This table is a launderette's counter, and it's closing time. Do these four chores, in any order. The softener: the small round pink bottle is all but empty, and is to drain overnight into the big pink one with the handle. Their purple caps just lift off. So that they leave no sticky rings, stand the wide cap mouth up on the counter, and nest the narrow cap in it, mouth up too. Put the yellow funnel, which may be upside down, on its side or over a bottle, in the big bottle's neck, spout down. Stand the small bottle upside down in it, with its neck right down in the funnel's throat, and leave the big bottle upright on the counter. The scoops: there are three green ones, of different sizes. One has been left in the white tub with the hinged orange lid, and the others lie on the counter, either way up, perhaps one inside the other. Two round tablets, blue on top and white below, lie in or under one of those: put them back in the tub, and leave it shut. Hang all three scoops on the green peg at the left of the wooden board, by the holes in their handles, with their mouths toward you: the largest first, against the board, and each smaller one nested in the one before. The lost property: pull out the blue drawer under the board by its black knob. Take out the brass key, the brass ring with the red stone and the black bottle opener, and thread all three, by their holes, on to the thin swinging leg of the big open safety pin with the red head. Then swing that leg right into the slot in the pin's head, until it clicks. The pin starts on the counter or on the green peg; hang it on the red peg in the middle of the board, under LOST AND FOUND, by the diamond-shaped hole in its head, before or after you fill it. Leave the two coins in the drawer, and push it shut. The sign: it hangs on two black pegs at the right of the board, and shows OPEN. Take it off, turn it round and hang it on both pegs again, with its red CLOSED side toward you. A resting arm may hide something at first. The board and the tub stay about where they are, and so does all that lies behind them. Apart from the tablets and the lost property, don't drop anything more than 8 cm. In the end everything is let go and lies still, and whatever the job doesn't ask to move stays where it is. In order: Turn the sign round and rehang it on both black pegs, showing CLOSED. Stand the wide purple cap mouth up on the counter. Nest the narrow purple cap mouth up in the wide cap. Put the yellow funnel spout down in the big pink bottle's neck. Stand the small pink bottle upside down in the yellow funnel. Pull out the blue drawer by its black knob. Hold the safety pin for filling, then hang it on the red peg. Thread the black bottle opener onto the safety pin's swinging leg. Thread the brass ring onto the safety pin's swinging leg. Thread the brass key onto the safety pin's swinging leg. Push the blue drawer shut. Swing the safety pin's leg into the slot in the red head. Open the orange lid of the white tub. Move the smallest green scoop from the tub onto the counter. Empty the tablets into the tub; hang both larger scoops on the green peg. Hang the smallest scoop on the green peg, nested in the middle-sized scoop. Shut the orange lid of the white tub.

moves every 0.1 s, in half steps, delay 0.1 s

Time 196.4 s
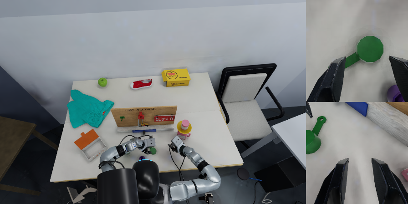C557 R528780351440558555567499574029e576734288 L496782343550586507514500401055e440732314

L425480508489472521500
L423480510489470523500
L421480510489470523475
L421482510491470522475
L446490505491478516487
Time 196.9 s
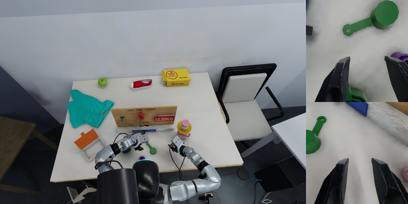C557 R528780351440558555567499574029e576734288 L480777346533594511534499406032e436726313

L452494503491482514500
L454494505493482514500
L452492507493482514500
L460494506495484512500
L466502506495486510500
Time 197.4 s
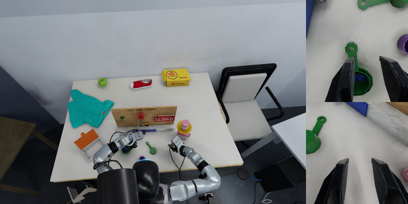C557 R528780351440558555567499574029e576734288 L471775347523597510545498411031e435723313

L470508506498488508500
L474508507498490508500
L476508507500492508500
L476510507498490508500
L477508509500492506500
